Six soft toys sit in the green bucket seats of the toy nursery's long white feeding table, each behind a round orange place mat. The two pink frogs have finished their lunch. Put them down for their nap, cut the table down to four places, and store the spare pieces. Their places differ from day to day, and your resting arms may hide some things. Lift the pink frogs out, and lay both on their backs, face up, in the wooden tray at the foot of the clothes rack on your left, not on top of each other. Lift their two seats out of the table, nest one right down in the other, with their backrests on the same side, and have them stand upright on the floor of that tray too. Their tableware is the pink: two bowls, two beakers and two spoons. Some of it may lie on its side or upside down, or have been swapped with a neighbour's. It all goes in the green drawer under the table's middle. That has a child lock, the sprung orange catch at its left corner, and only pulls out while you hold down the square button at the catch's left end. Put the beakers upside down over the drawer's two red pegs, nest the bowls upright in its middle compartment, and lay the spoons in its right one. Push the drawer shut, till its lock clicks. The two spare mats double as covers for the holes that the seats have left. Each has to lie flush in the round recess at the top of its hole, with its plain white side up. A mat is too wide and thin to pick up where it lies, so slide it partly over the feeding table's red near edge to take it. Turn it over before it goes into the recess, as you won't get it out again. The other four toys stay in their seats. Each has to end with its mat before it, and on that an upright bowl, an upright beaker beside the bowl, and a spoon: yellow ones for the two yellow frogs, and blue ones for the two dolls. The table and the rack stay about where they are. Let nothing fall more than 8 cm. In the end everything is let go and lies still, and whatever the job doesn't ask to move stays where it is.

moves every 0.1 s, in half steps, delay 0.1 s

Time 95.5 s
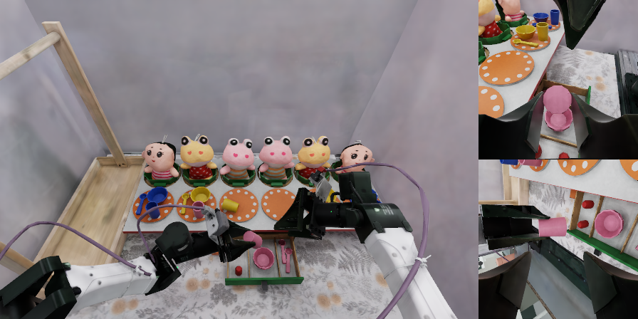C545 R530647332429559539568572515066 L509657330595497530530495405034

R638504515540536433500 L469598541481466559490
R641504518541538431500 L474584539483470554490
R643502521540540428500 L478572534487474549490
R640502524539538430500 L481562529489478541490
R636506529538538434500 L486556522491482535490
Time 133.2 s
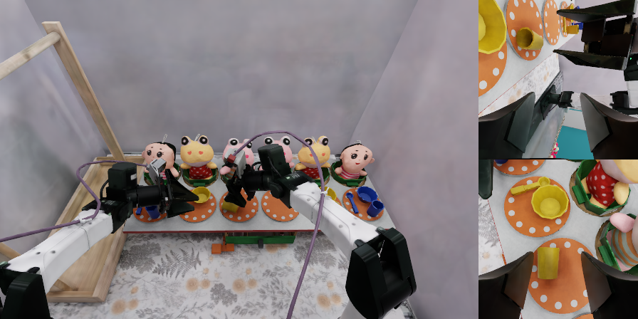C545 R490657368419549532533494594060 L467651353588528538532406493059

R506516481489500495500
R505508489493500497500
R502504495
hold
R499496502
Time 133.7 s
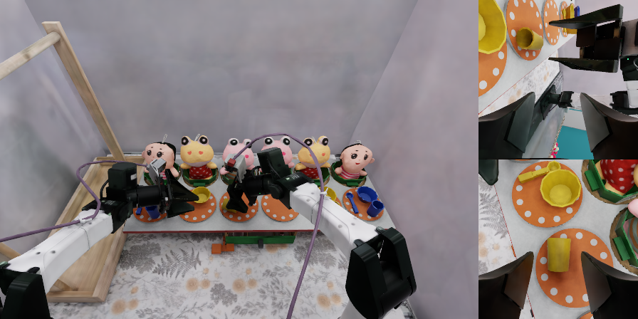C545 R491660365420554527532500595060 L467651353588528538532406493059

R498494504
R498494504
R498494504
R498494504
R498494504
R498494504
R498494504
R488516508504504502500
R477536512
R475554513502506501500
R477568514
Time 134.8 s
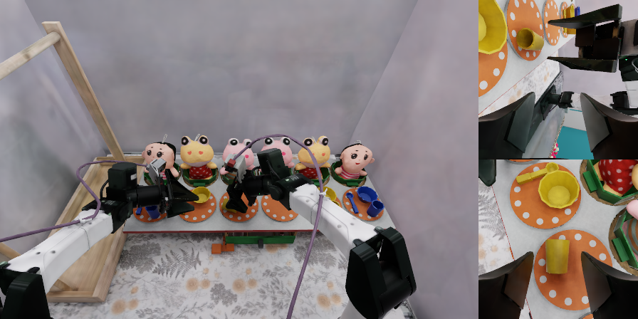C545 R491662365420552528533500594060 L467651354588528538533406493059

R482566512
R488558512
R493536510
R494520508
R493510506
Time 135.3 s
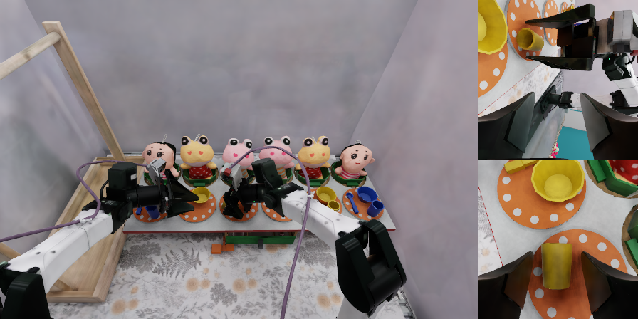C545 R489671366420553529534501594060 L467651354588528538533406493059

R494508504
R495512502
R498514499
R500514500
R503508499
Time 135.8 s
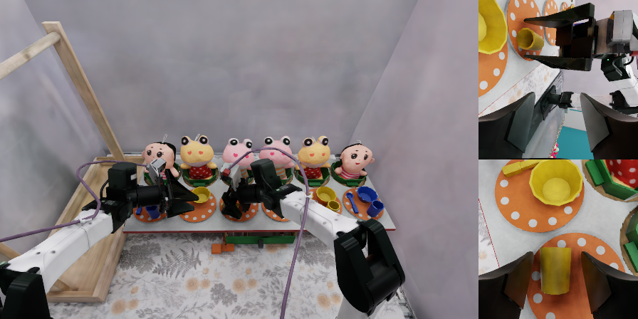C545 R488672367420552530535499594060 L467651354588528538533406493059

hold
hold
hold
R500498500500500500460
R500498500500500500460
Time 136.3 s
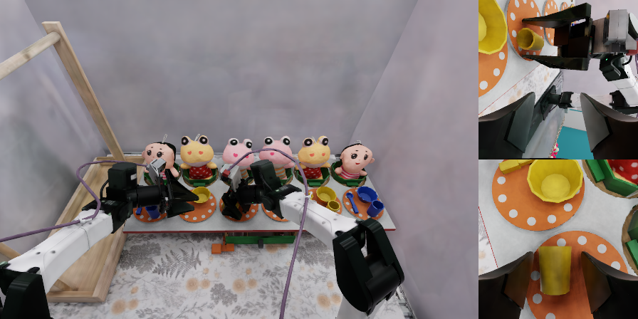C545 R488673367421553530535500594055 L467651354588528538533406493059

R500498500502500501460
R500498500502500501464
R500498500500500500464
R500498500500500500464
hold
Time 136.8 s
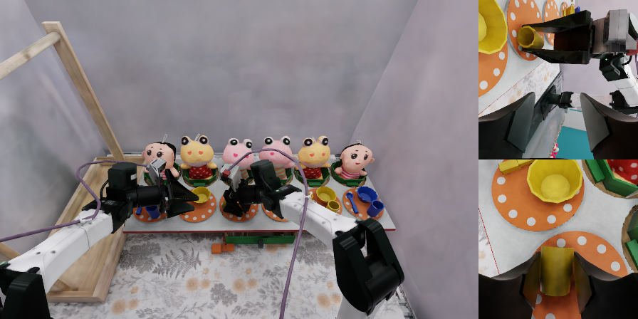C545 R488673367421553530536499593037 L467651354588528538533406493059

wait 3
R497466497501498503490
R494434493
R474412474506494516490
R452392455511488531490
R437392440515486541490
R432402435517482547490
R440422447515484541490
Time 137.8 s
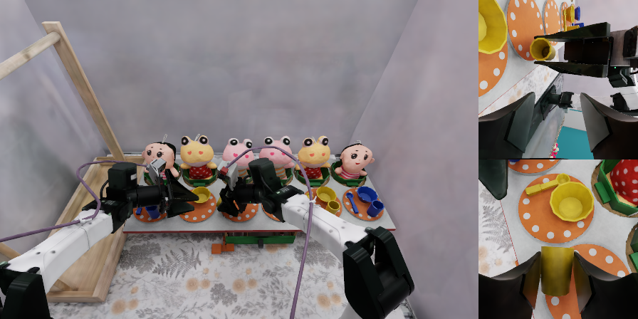C545 R482663361415545529532501595037 L467651354588528538533406493059

R451432463514486537490
R469442480512492527490
R482448490511494520490
R492454494509496515490
R494460493509496510490
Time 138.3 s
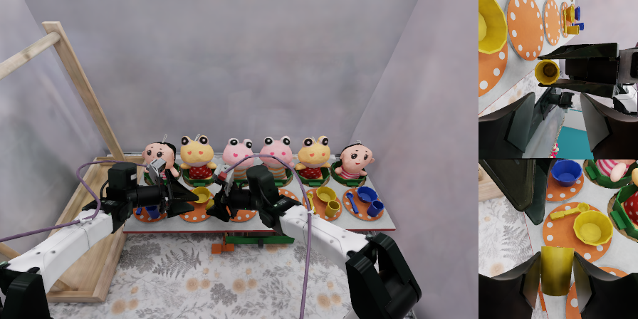C545 R475658356409531526528502596037 L467651354588528538533406493059

R497466492508496508490
R497468492508496508490
R499472493506496507490
R498482495505496504490
R499498497
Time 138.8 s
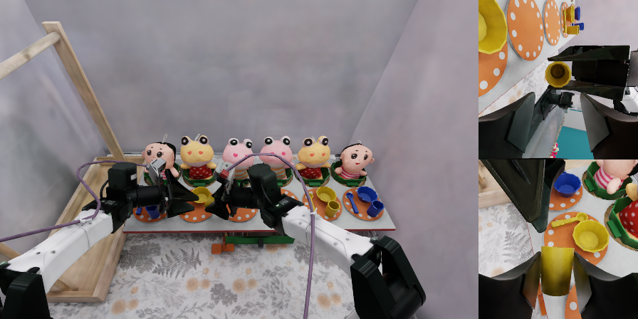C545 R475653355407527526527499596037 L467651354588528538533406493059

R500506500
R500508500
R501508503
R501508503
R501506503
R501506503
R501506503
R501506503
R501506503
R501506503 L520502504501504503500
R501506503 L540506509500508504500
R499506502 L555508513500508504500
R499506502 L558510523500506504500
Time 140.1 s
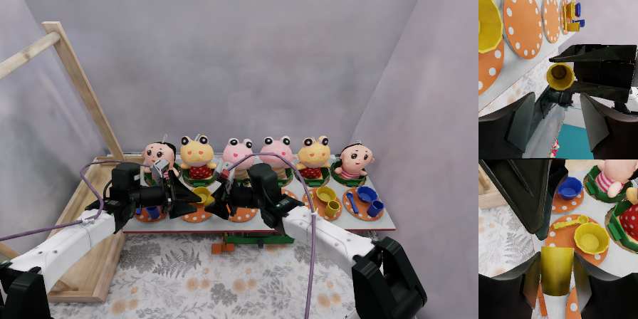C545 R475653355407526525526499597037 L471651352589529535533406493059

R501506503 L545508526
R499506502 L538502528
R499500502 L527496523506498501500
R499496502 L517492521507498499500
R498494504 L510488517508500497500
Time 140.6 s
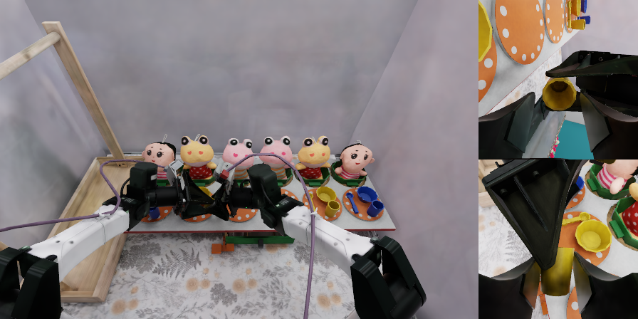C545 R475654355407527524525500597037 L478655353589532532536407494059

R498494504 L507486518508500497500
R498494504 L507488518508500497500
R499496502 L505488518507500499500
R499496502 L506488516505500498500
L504488511
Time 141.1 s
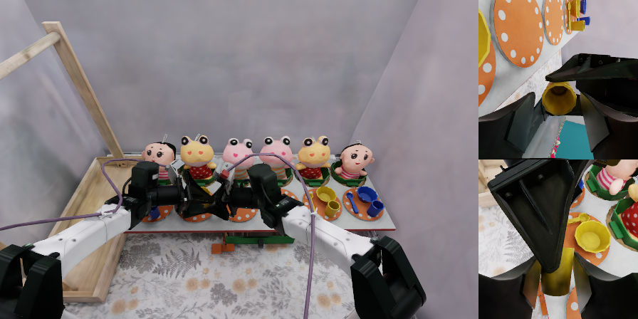C545 R475654355407527525526500597037 L479655355589531533535407493059

L502492505
hold
hold
hold
L498502499500500500460
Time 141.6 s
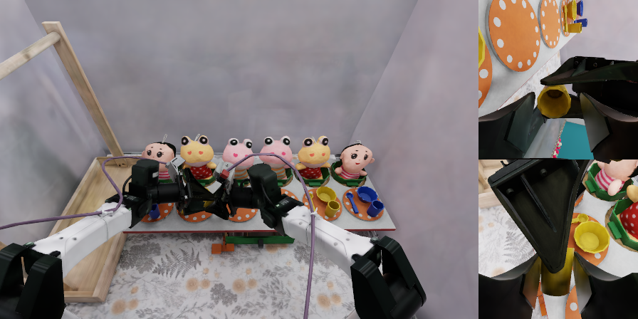C545 R475654355407527525526499597037 L479653356589530533534407491059

L498502499500500500460
L500502500500500500460
L502498496500500500463
L502498496500500500463
L502498496500500500463
